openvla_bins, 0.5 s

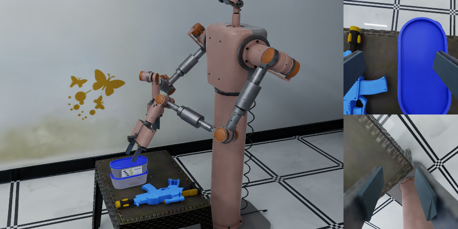R -88 76 2118, -1 94 35, 41 -32 86, 35. L -186 187 1741, -47 88 10, -41 -31 86, 78. Camera 941, 0 -94 -34

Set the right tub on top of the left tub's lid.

128 128 128 128 128 128 113 127 119 126 128 128 128 254
